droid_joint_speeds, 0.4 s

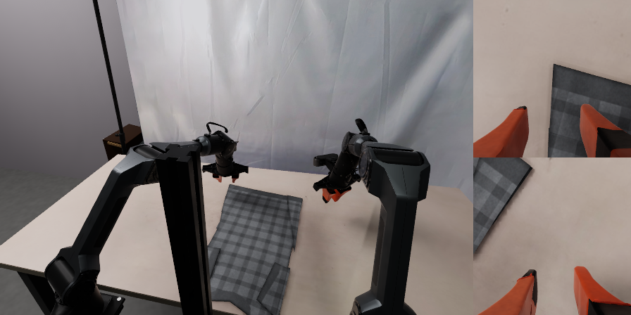R joints -1 120 -92 8 59 -36, 449 -283 90, 16 10 -98, 48 -88 -1, 31. L joints -30 136 -114 17 52 -41, 521 83 73, 46 4 -88, 11 -99 1, 43. Camera -272 -95 620, 86 15 -49, 17 -98 0

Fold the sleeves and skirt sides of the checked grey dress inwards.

[0.00, 0.00, 0.00, 0.00, 0.00, 0.00, 0.69, 0.00, -0.01, 0.04, 0.01, -0.05, 0.00, 0.56]
